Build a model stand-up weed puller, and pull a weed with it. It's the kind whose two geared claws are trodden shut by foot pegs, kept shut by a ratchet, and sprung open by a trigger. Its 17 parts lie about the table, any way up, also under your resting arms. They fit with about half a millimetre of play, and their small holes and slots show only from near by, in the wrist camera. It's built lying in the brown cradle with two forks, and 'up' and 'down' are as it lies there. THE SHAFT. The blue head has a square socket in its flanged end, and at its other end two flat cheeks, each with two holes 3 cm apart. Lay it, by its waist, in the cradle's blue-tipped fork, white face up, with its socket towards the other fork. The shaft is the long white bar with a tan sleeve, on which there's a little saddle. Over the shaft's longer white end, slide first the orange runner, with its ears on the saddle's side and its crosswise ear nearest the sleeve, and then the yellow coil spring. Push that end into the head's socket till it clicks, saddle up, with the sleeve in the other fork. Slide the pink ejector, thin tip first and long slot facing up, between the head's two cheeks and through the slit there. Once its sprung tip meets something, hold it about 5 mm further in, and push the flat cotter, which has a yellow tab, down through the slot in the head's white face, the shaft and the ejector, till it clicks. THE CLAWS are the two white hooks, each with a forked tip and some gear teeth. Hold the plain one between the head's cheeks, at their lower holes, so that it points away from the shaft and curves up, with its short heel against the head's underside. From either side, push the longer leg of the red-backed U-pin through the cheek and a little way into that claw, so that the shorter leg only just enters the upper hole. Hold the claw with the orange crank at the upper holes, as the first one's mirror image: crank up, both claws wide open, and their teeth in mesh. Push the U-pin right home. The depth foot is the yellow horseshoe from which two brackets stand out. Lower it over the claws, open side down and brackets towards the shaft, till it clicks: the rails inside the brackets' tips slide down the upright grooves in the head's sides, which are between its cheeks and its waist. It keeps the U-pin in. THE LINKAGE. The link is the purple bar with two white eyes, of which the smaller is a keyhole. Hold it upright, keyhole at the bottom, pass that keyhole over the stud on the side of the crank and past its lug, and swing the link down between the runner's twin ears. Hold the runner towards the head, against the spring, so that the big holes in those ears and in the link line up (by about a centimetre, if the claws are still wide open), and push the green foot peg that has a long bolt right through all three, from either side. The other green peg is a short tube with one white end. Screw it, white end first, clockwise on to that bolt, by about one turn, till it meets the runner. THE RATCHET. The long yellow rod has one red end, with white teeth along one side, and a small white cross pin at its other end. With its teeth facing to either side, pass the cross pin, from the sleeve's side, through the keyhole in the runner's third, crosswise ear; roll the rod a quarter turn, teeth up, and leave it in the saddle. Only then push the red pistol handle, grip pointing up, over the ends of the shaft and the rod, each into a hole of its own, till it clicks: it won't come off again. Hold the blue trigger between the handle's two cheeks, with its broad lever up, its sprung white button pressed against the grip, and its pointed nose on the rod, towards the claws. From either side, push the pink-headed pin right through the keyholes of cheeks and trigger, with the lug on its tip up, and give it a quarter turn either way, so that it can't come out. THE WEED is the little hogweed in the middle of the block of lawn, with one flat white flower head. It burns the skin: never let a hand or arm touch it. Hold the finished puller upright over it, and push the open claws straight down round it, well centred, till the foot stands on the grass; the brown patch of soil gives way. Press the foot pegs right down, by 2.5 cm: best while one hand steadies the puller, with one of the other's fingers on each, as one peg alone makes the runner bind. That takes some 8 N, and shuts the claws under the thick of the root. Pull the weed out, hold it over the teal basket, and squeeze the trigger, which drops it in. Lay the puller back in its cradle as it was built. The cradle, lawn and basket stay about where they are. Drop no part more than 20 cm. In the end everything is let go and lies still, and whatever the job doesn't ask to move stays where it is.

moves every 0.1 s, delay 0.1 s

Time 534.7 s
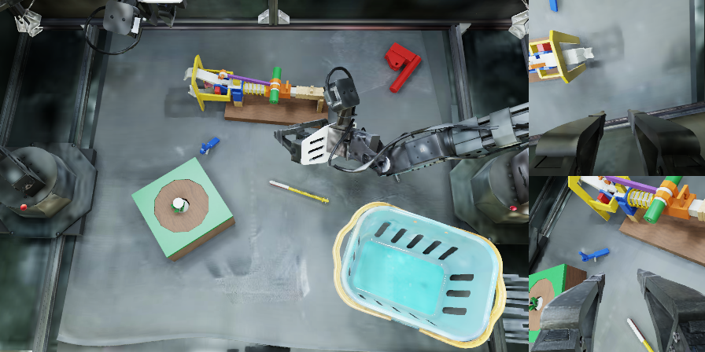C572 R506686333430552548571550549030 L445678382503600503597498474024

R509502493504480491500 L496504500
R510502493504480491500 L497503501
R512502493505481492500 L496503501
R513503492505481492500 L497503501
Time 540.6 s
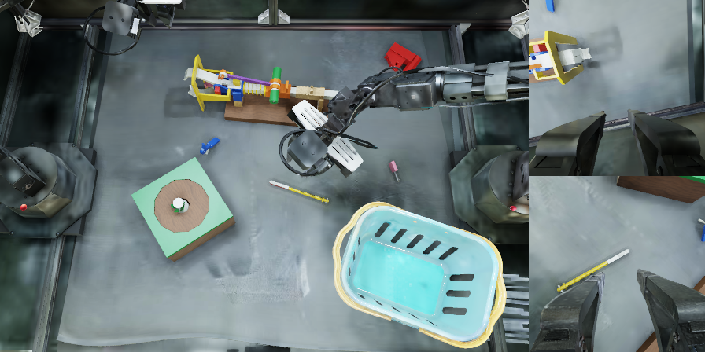C572 R511692315451583475431480569030 L445679382502600503596499474024

R500503507506481497500
R499504506506481497500
R497504505505480497500
R494503501504480498500
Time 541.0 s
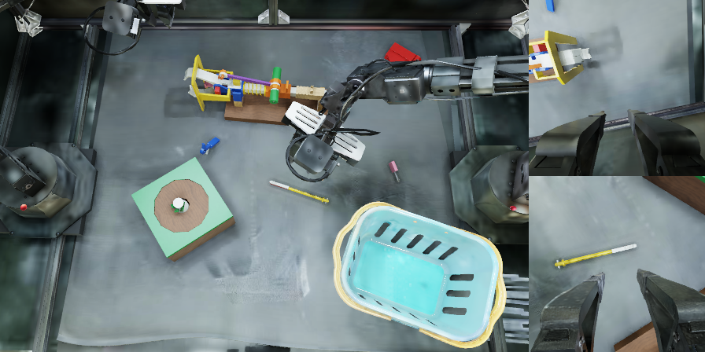C572 R514693316462588471414478547030 L445679382502600503596499474024

R493504500503480498500
R491505497503480498500
R491505495503480497500
R490505493503479497500
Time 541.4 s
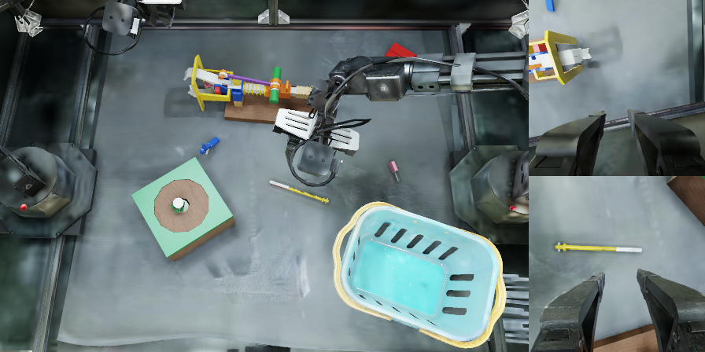C572 R513695316473590467405480522030 L445679382502600503596499474024

R491506491502478498500
R491507491502478498500
R492506493501479497500
R492506493501478497500
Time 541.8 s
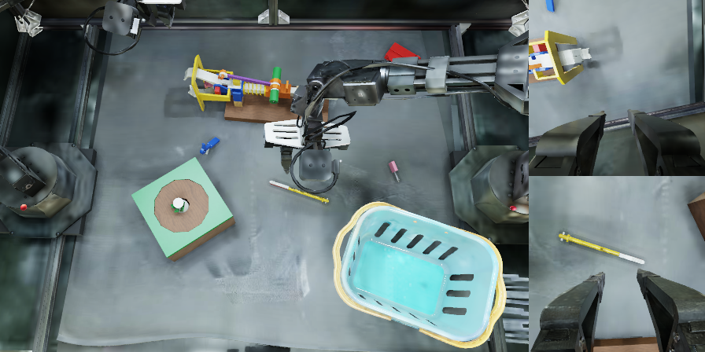C572 R513697314486593465402483494030 L445679382502600503596499474024

R493506493501478497500
R494506493501478497500
R494506493500478497500
R494506493500478497500
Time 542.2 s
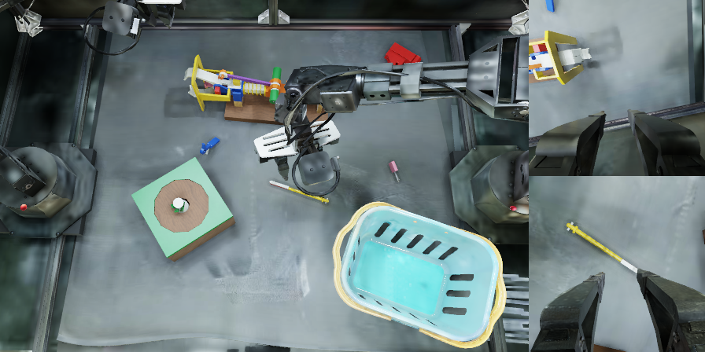C572 R512699313501593464406488467030 L445679382502600503596499474024

R495506494500478497500
R495506495499478496500
R495506495499478496500
R496505495499478496500
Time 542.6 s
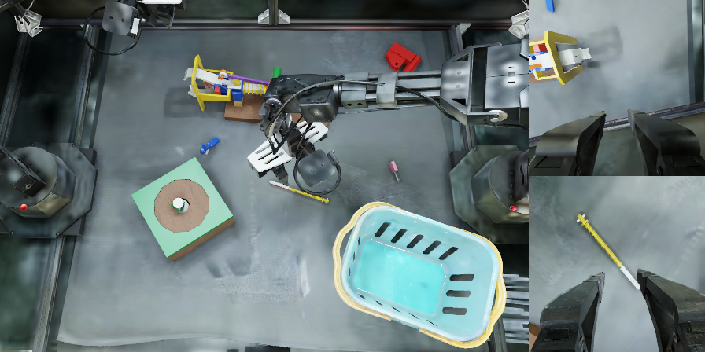C572 R512701313515593466419492442030 L445679382502600503596499474024

R496505495499478496500
R497505496498479495500
R497506496498479495500
R497505497497479495500
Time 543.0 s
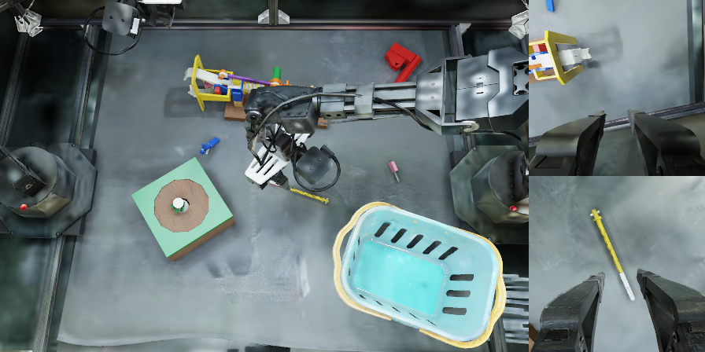C572 R512703313530591471437496423030 L445679382502600503596499474024

R498504496497478494500
R498504497497479494500
R498504497497480493500
R498502497498487496500
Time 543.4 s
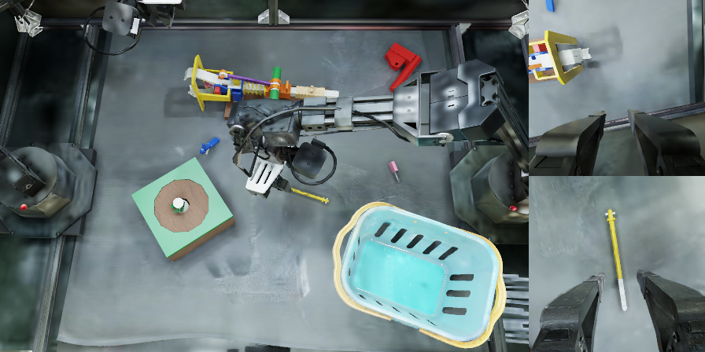C572 R512705313544587477459496409030 L445679382502600503596499474024

R498500497499494498500
R496499497
R496500498
R496500498
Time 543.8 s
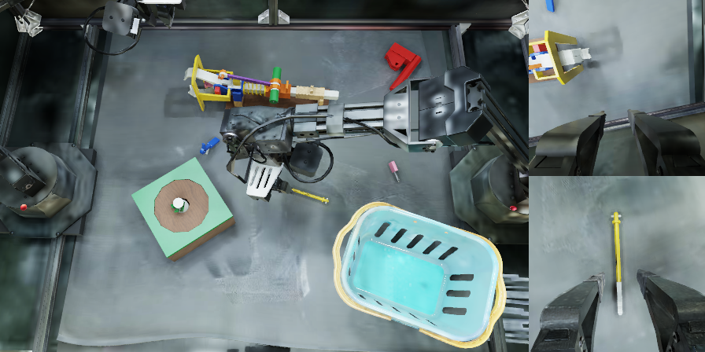C572 R512705313548585479466496406030 L445679382502600503596499474024

R496499497
R496499497
R497499497
R498500498
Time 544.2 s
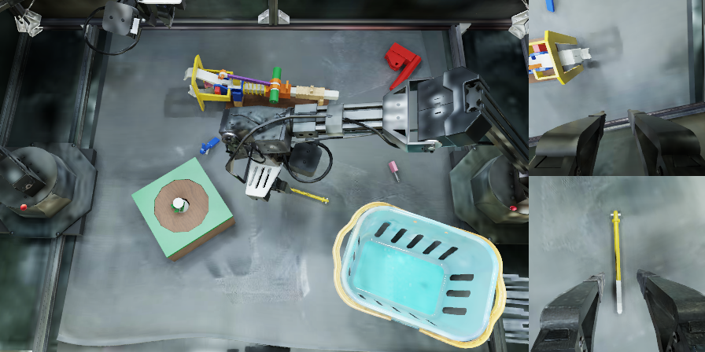C572 R512705313548585479466496406030 L445679382502600503596499474024

R498500498
R498500498
R498500498
R498500498
R498500498
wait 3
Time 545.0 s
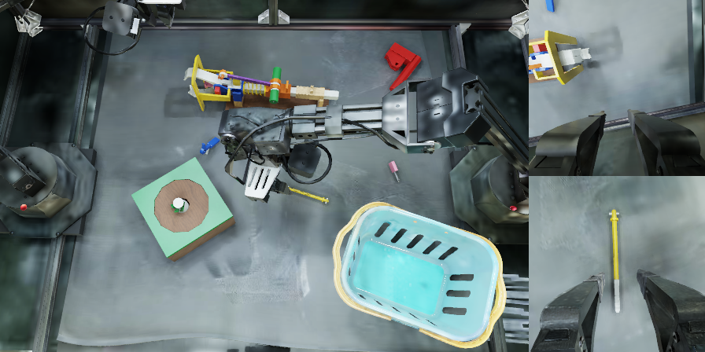C572 R511705312548585480467496406030 L445679382502600503596499474024

hold
R496507503501500500492
R493513504501500499492
R494511503500500499495
R495510504
R495509505
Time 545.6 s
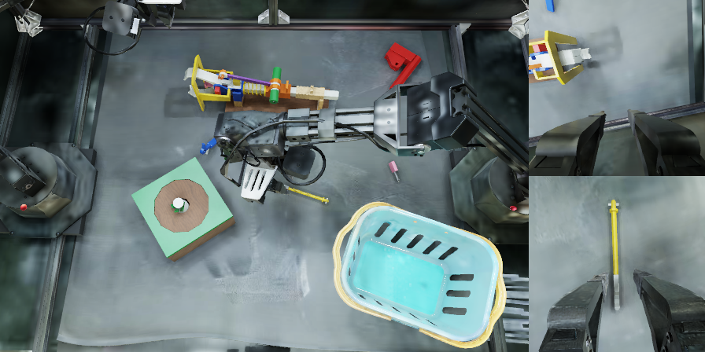C572 R509709313549585480467497406023 L445679382502600503596499474024

R495509505
R496507505
R498506505501500500500
R499507505
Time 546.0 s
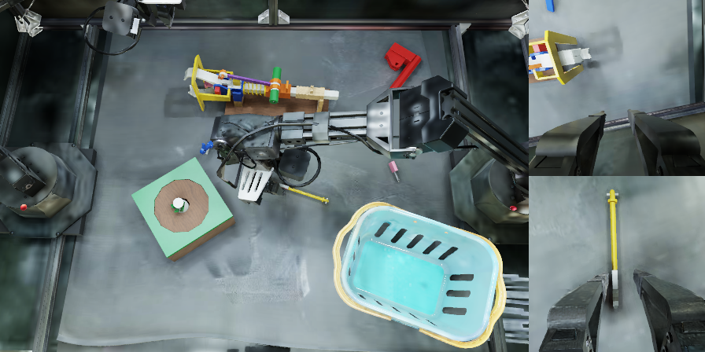C572 R508712313549585480467497406023 L445679382502600503596499474024

R499507504
R499508504
R499505503
R499503503
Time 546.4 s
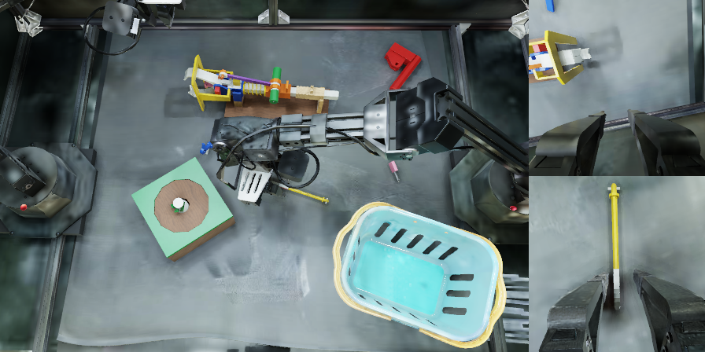C572 R507714313550585481468497405023 L445679382502600503596499474024

R499500503
R499500503
R499500503
R500500503
R500500503
R500500503
R500500503
R500500503
R500500503
R500500503
R500500503
R500500502
R500499502
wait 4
R501500502500500500493
R501501504500500500493
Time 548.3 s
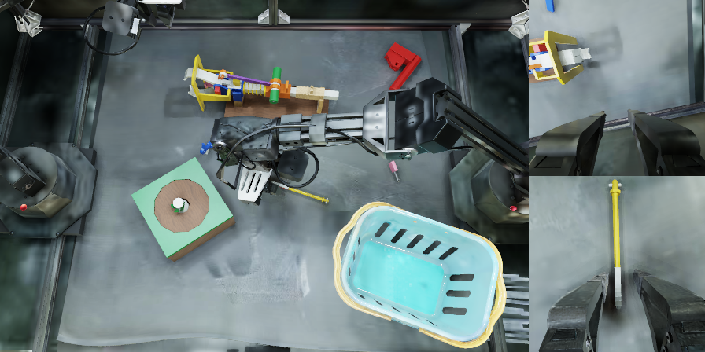C572 R507715314549585481467497405022 L445679382502600503596499474024

R501501504500500500492
R501501502500500500495
hold
hold
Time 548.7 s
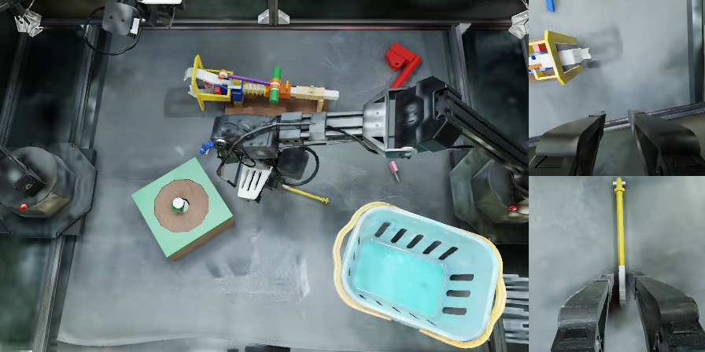C572 R507715315549585481467497406013 L445679382502600503596499474024

hold
hold
R502500499500500499488
R502500500500500499488
hold
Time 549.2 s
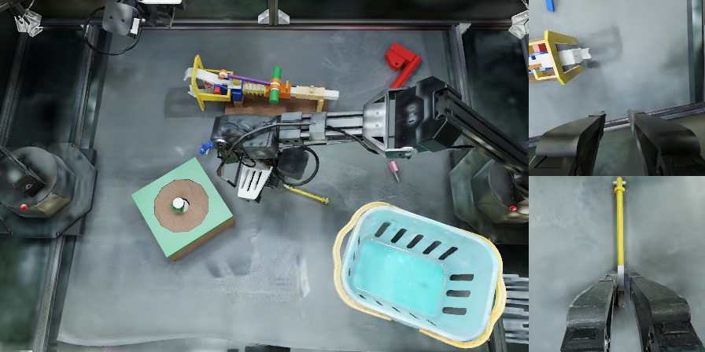C572 R507715315549585481467497405005 L445679382502600503596499474024

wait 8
R506487500
R512475500
R514465504501507502497
R513460508502513504497
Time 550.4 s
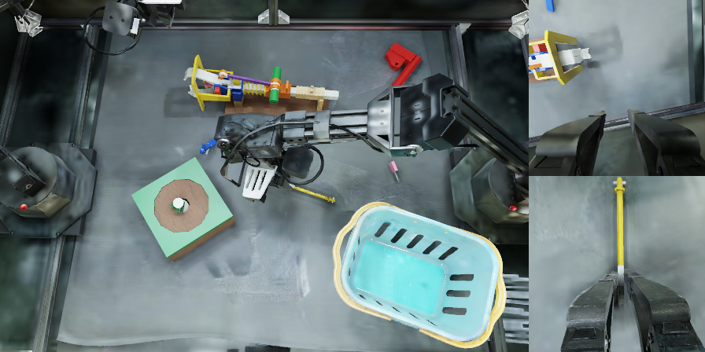C572 R511712315551584480467498406004 L445679382502600503596499474024

R510467513503519505497
R507475514503522505497
R505480513503523504497
R504482512502523504497
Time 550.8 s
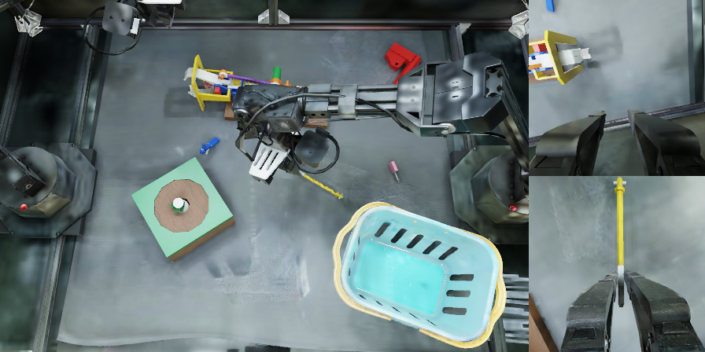C572 R515702318543586473447500415004 L445679382502600503596499474024

R505482511502523504497
R505482512502523504497
R506482511502523503497
R506483511502523503497
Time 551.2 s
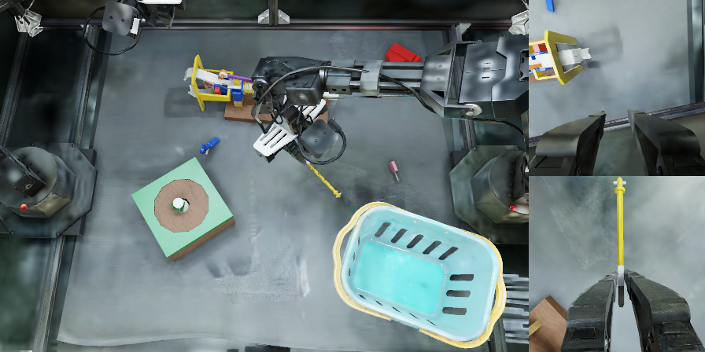C572 R518697322532588465425501434004 L445679382502600503596499474024

R506484510501523502497
R506484510501523502497
R506485509501523502497
R507485508500523502497
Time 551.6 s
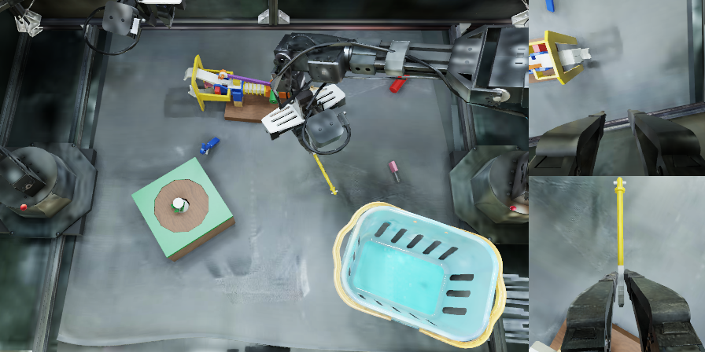C572 R521693326520589460409501458004 L445679382502600503596499474024

R507486508500523502497
R507486509500524502497
R506487508499524502497
R507487507499523501497
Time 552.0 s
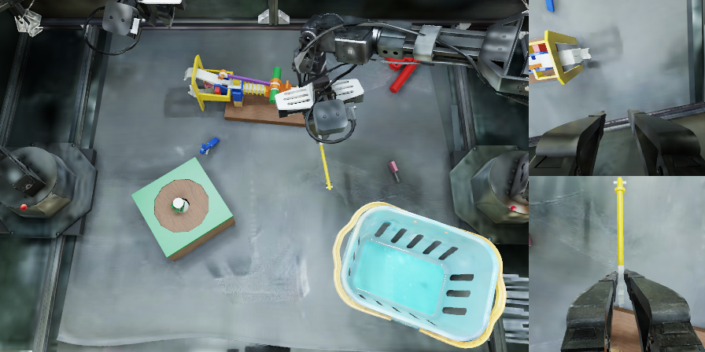C572 R524689329507590456401501485004 L445679382502600503596499474024

R507489507498523500497
R507491507497523498497
R503494504497515499497
R503497503495514498497
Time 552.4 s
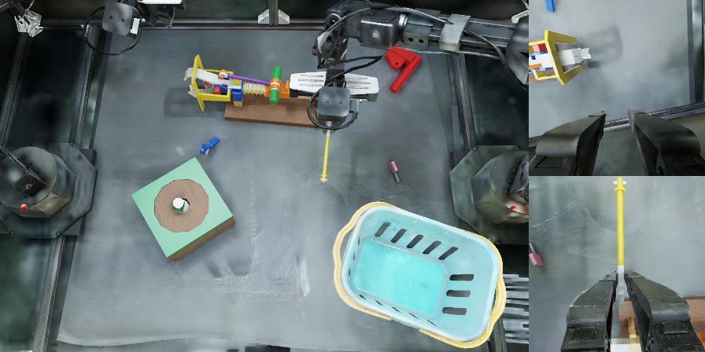C572 R527686331497589454401503512004 L445679382502600503596499474024

R504498502494516497497
R502498502495513497497
R502499502493513496497
R503501501491514494497
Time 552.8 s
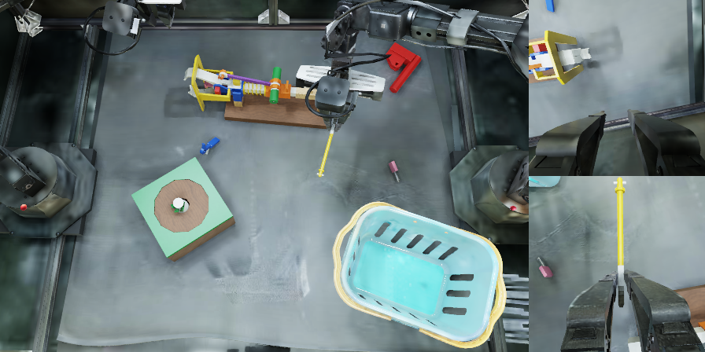C572 R529685332493586450404508527004 L445679382502600503596499474024

R502502501492511495497
R502504502491512494497
R503505501489514492497
R502505501491511494497
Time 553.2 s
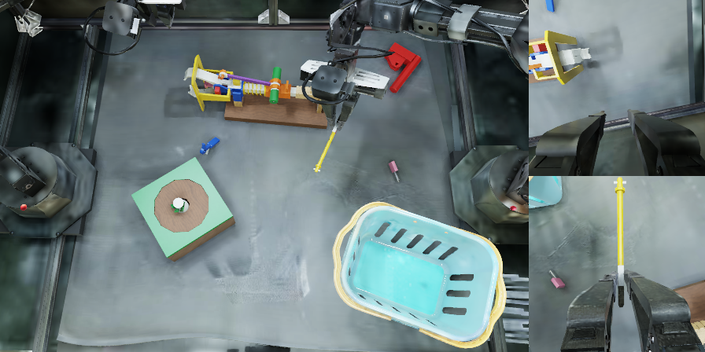C572 R530685333491582443410518540004 L445679382502600503596499474024

R500504500495506497497
R499503499497502499497
R498503498
R498503498
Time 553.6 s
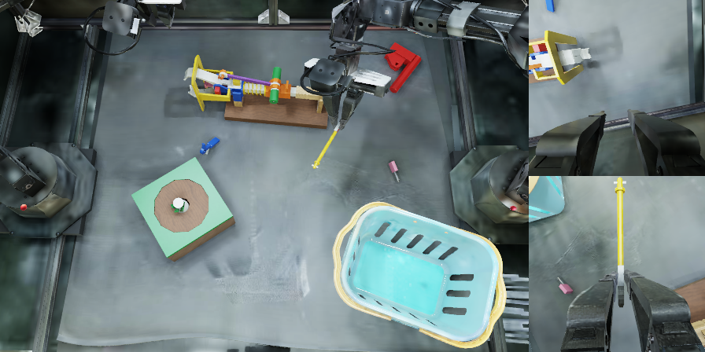C572 R531685334490579440414523545004 L445679382502600503596499474024

R498503499
R498503499
R498503499
R498503499
R498503499
R498503499
R498503499
R498503499
R498502499
R499502499
R499501500
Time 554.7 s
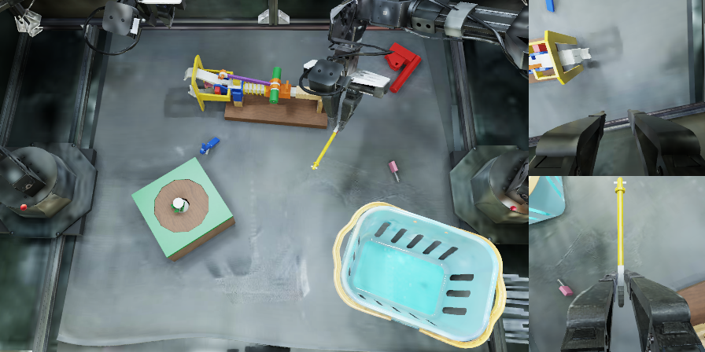C572 R530686334490579439414524545004 L445679382502600503596499474024

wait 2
R501500502496506496497
R503501503492512493497
R504500505488515491497
R505500506487516490497
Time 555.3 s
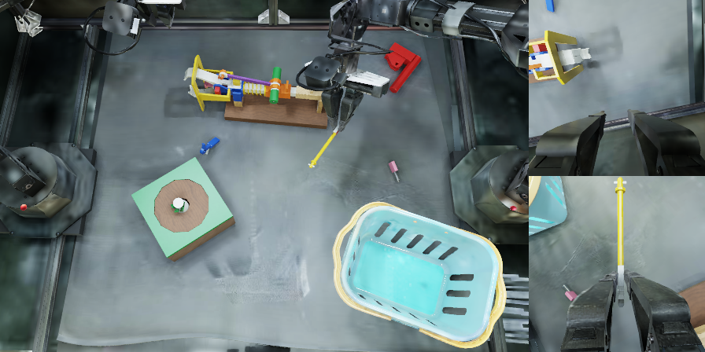C572 R530686334488575435420531551004 L445679382502600503596499474024

R505499505487516490497
R505499505487516490497
R505499505486516490497
R504497505485515491497
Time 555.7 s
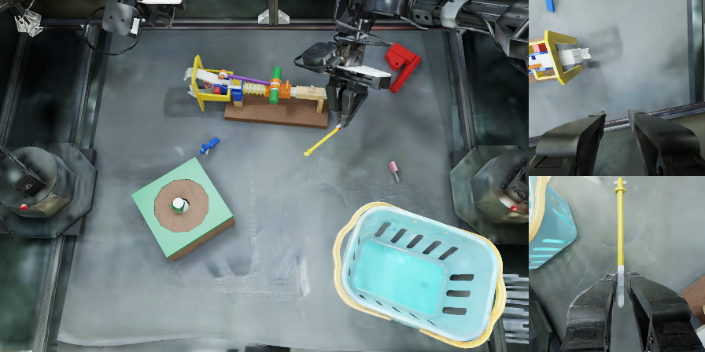C572 R532687337483566427436550559004 L445679382502600503596499474024

R504497507485515491497
R504497507485515491497
R503496508485515491497
R503496508485514491497
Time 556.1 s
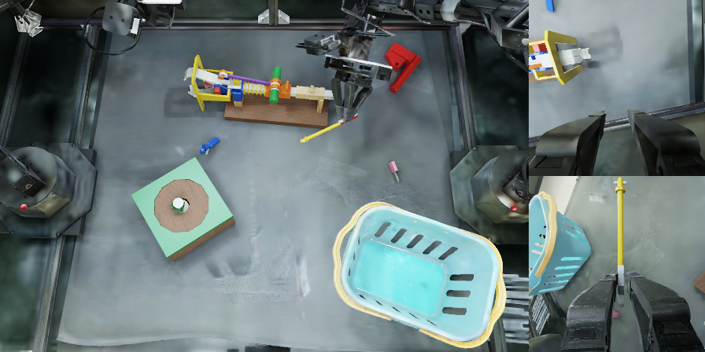C572 R533686340476554420455567559004 L445679382502600503596499474024

R503495509484514491497
R504494510484514491497
R504494512484514492497
R504494512484513492497
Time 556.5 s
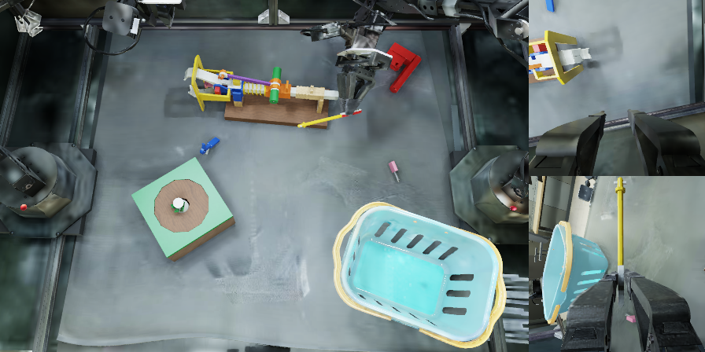C572 R534685344466542416474582551004 L445679382502600503596499474024

R504493513483513492497
R505493514483513492497
R505492515483512493497
R505492516483512494497
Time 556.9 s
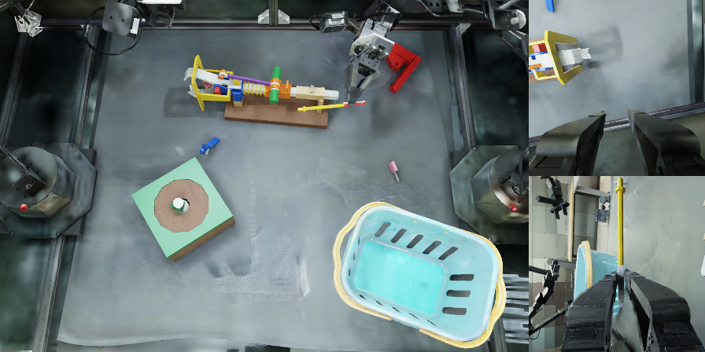C572 R535684349456529415492593536004 L445679382502600503596499474024

R505492517482512494497
R506492517482512494497
R504500517484510495497
R502506515488507497497
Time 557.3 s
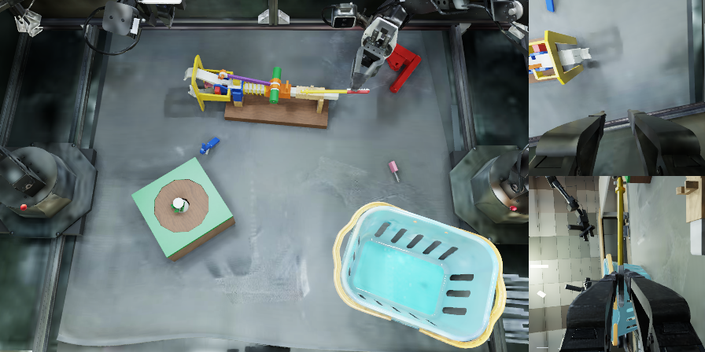C572 R537683356446515417504599515004 L445679382502600503596499474024

R500509513491505498497
R499505509495503500497
R498505507
R497504506
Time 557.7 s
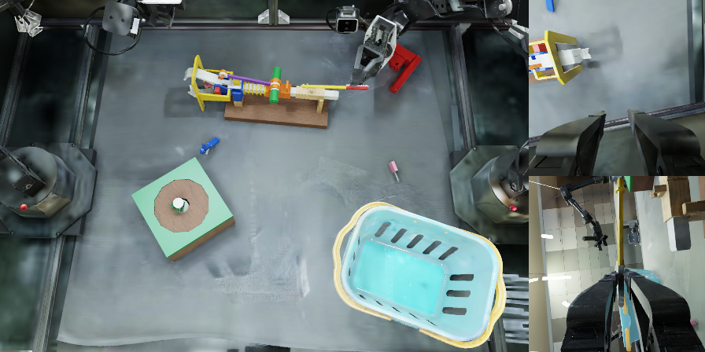C572 R537687359441507420508600503004 L445679382502600503596499474024

R497505505
R497505505
R497506504
R496506504503500502497
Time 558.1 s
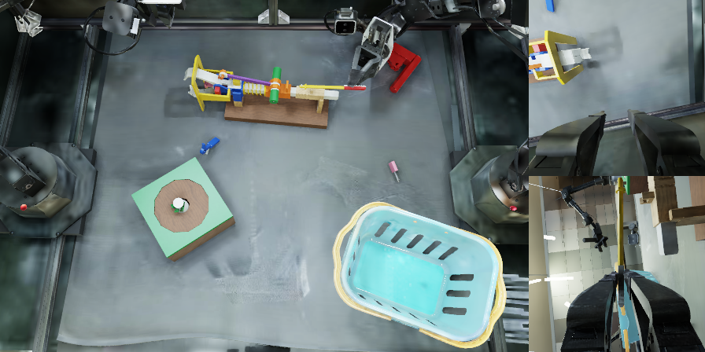C572 R537689361441506420509600501004 L445679382502600503596499474024

R497504503503500501497
R498501502
R498499501
R499498501
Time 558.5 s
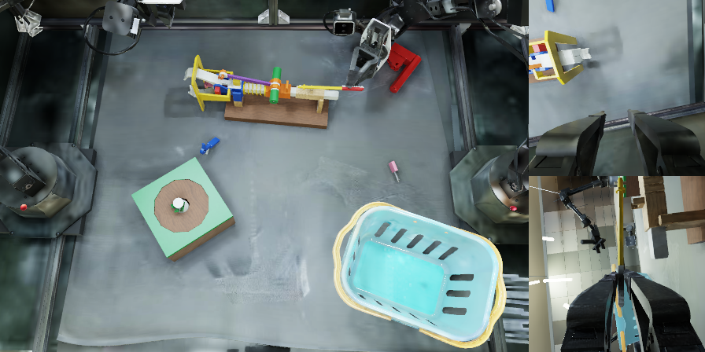C572 R536691361440507420509600502004 L445679382502600503596499474024

R499498501
R499498501
R499498501
R499498501
R499498501
R499498501
R499498501
R499498501
R499498501
R499498501
R499498501
R499498501
R499498501
R499498501
R499498501
hold
R499498501
R499498501
R499498501
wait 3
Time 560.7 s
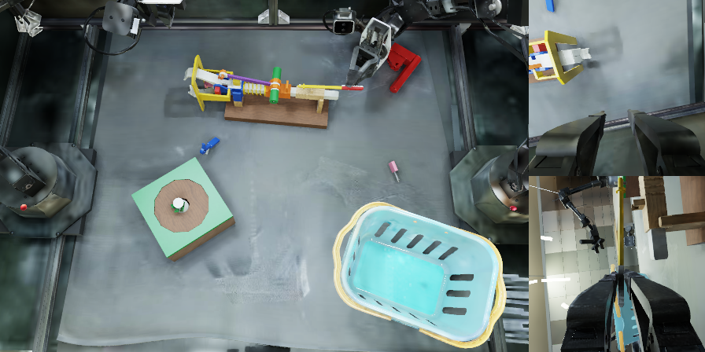C572 R536691362440507420508600503004 L445679382502600503596499474024

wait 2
R497501501500499501497
R494503502
R495503500499499501497
R494504499
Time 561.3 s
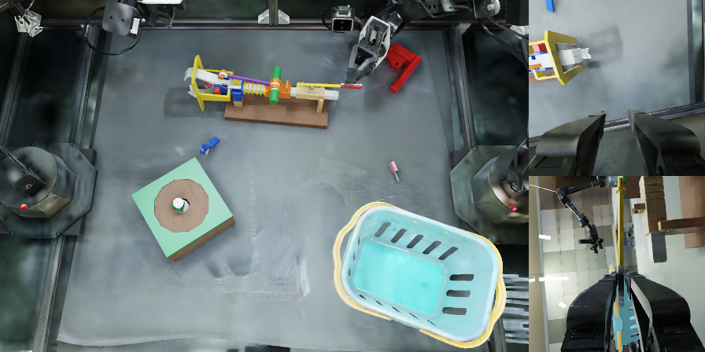C572 R535691363441508420507600505004 L445679382502600503596499474024

R493505499498500501497
R494505499
R495504498
R495504499
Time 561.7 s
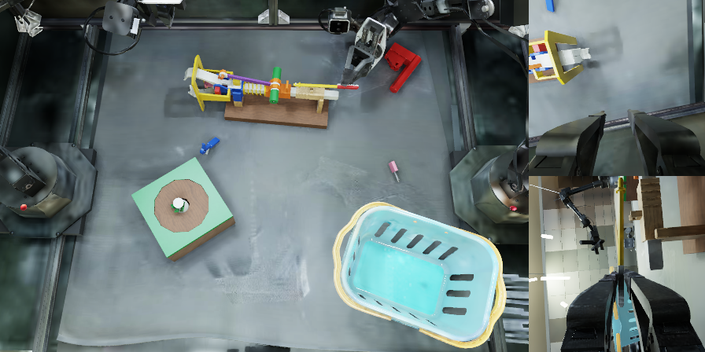C572 R534692363440506420506600503004 L445679382502600503596499474024

R495504499
R494504498
R496503498
R496503498
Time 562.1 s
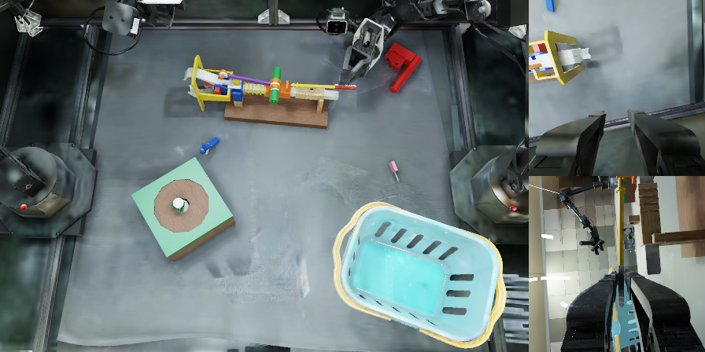C572 R533693363440506420505600503004 L445679382502600503596499474024

R497502499
R498502499
R498502499
R498502498
R498502498
R498502498
R499502498
R499501498
R499501498
R499501499
R499501499
R499501499
R499501499
R499501499
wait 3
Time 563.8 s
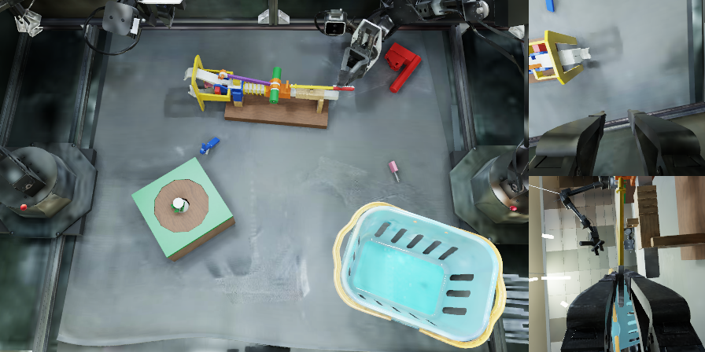C572 R532693363441506420505600503004 L445679382502600503596499474024

hold
R499502500
R499503500
R499502499
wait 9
R500500501
hold
hold
hold
R498499502
R498499501
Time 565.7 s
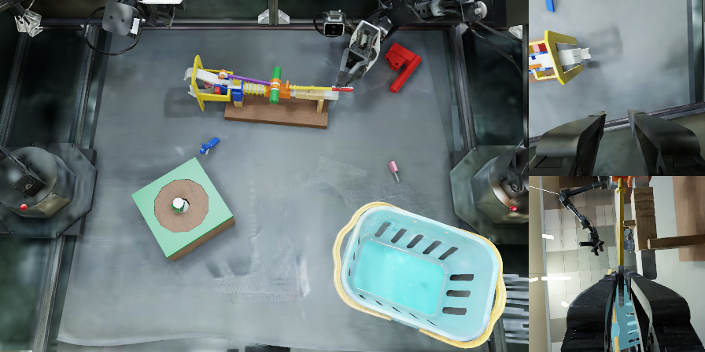C572 R532694363441506420506600503004 L445679382502600503596499474024

R497500501
R497501500
R497501500
R496500500
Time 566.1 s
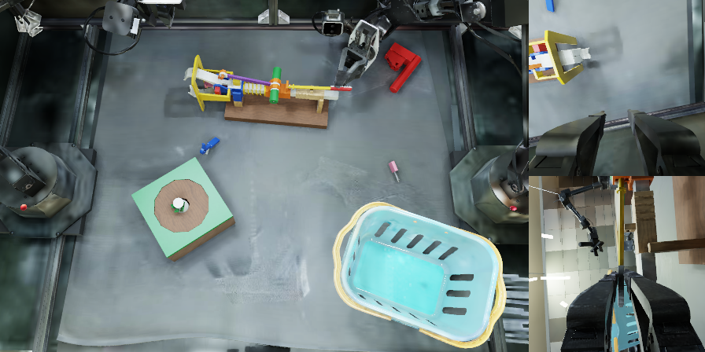C572 R531694363441506420505600503004 L445679382502600503596499474024

R496500501
R495500500
R496500501
R495500501
